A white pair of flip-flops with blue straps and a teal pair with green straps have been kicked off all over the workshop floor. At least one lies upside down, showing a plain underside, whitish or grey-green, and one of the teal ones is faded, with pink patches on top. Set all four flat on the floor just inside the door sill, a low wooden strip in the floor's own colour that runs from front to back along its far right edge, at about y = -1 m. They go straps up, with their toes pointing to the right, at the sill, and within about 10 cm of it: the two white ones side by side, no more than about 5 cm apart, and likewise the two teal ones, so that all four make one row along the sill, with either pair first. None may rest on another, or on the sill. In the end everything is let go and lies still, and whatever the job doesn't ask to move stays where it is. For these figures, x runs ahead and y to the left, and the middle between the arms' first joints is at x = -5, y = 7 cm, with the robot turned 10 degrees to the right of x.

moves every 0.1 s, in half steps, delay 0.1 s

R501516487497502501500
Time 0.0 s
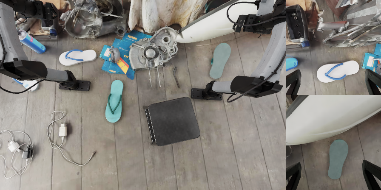C579 R619643361505587548600498492098 L378644377503587549600499495098

R501532475493502502500
R502544462491504501500
R506544457496506500500
R507546453496506500500
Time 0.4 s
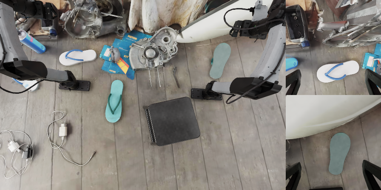C579 R618651356504591541600500491098 L378644377503587549600499495098

R507548453496506500500
R506552455496504500500
R504552455496504500500
R504554456496504500500
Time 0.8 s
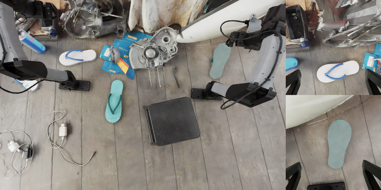C579 R619662348504593535599501486098 L378644377503587549600499495098

R502554460496504499500
R503556463496506499500
R505558464496506499500
R509560465496508499500
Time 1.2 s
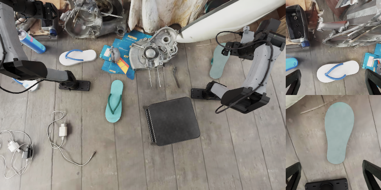C579 R619673340503595530598502482098 L378644377503587549600499495098

R508564467494506498500
R507564471495506496500
R507564475497506497500
R508538484500504496500
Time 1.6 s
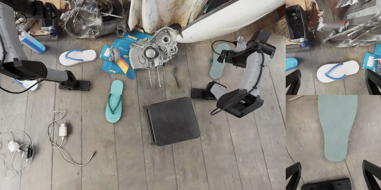C579 R619685335503597526597503478098 L378644377503587549600499495098

R509534488500504496500
R509534493500504496500
R508530490
R507526492
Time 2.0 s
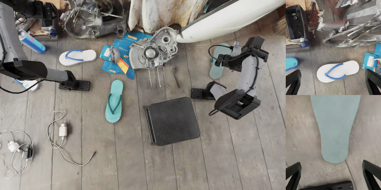C579 R619693332504597523597502476098 L378644377503587549600499495098

R510522497
R507520498
R507512498
R508510501
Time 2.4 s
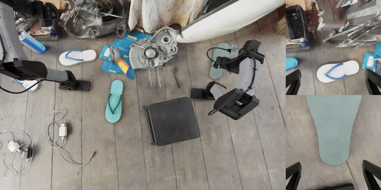C579 R619697331504597523597502475098 L378644377503587549600499495098

R507510503502502494500
R507512503
R507510503
R506508502
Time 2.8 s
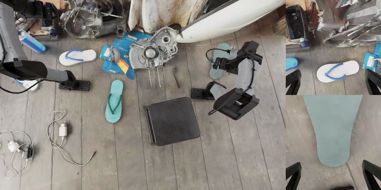C579 R620700331505597523597502474098 L378644377503587549600499495098

R506508502
R505506504
R505502504
R506500502
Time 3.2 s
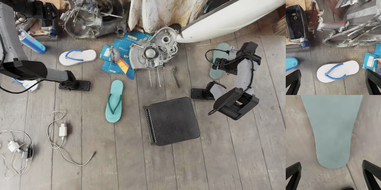C579 R620701331505597523597501474098 L378644377503587549600499495098

R506498502
R505498504
R505498504
R505498504
R505498504
R505498504
R505498504
R505498504
R504498501
hold
